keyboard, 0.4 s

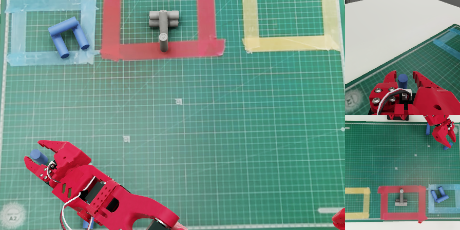R -217 803 159, -70 51 51, 59 0 81, 24. Camera 871, -1 96 26, 100 1 0

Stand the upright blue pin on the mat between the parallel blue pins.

> r1 s1 q1
